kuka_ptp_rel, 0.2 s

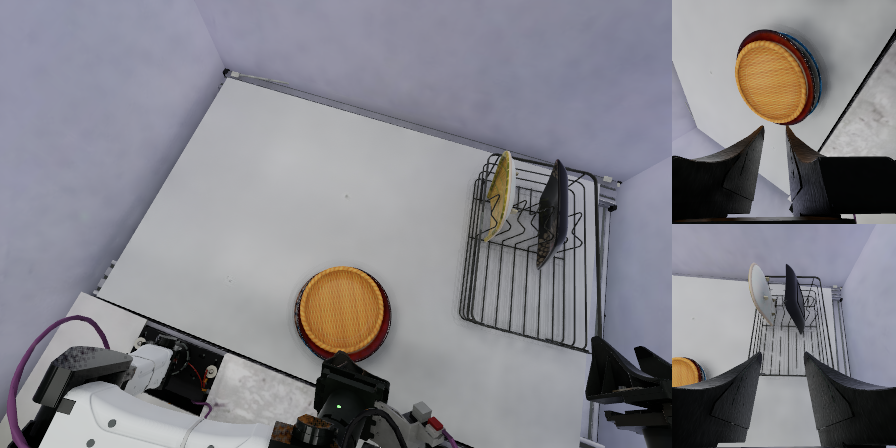R joints -32 47 62 -34 -38 -11, 263 -356 333, 96 11 -25, 11 -99 0, 48. L joints -85 104 97 -68 -31 2, 122 -42 181, 53 -18 -83, -84 -18 -50, 24. Camera 159 -21 748, 32 12 -94, 33 -94 -1

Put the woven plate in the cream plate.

R: GRIP(47.8)
L: PTP_REL {A1 -0.02, A2 0.04, A3 0.05, A4 -0.07, A5 -0.02, A6 -0.11}
L: GRIP(24.6)
